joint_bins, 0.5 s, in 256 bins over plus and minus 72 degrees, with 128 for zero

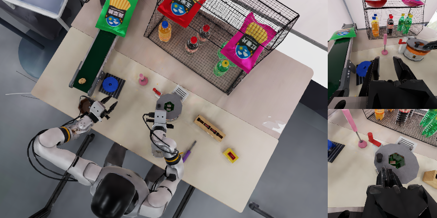R joints -47 -14 24 -11 85 70 -66, 339 10 101, 67 28 -69, 39 -92 1, 0. L joints 25 114 -23 -32 -87 -41 12, 287 222 152, 92 -25 -31, -27 -96 -1, 30. Camera 263 -42 1268, 8 4 -100, 47 -88 0

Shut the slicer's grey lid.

131 127 132 128 121 124 134 0 128 128 128 128 128 128 128 94
